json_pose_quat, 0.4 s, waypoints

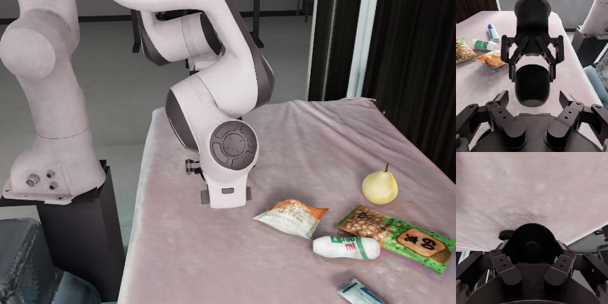R 334 178 65, -4 80 -60, -100 -5 -1, 74. L 328 239 88, 4 -82 -57, -100 -5 0, 85. Camera 302 -596 538, 6 87 -49, 100 -7 0
{"right": {"position": [0.334, 0.178, 0.065], "rotation": [0.309, -0.650, 0.614, 0.323], "gripper": 0.074}, "left": {"position": [0.328, 0.239, 0.088], "rotation": [0.322, 0.642, -0.610, 0.335], "gripper": 0.085}}

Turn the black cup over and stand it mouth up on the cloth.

{"right": {"position": [0.332, 0.182, 0.071], "rotation": [0.204, -0.694, 0.656, 0.214], "gripper": 0.034}, "left": {"position": [0.338, 0.302, 0.105], "rotation": [0.302, 0.652, -0.620, 0.315]}}
